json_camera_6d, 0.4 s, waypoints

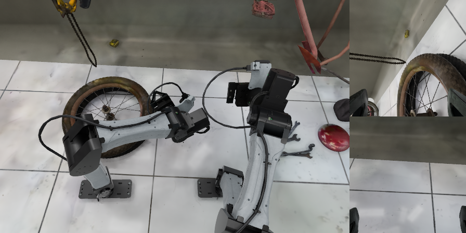R 230 -101 668, -1 -49 87, 100 -2 0, 98. L -50 -59 760, -36 -63 69, 39 57 72, 76. Camera 867, 0 -48 -88
{"right": {"position": [0.230, -0.101, 0.668], "rotation": [-0.020, -0.869, -0.494, 1.000, -0.024, 0.003], "gripper": 0.098}, "left": {"position": [-0.050, -0.059, 0.760], "rotation": [0.848, -0.529, -0.039, 0.390, 0.573, 0.721], "gripper": 0.076}}

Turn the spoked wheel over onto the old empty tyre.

{"right": {"position": [0.230, -0.101, 0.668], "rotation": [-0.020, -0.869, -0.494, 1.000, -0.025, 0.003], "gripper": 0.098}, "left": {"position": [-0.055, -0.039, 0.787], "rotation": [0.857, -0.513, 0.038, 0.363, 0.654, 0.664], "gripper": 0.077}}
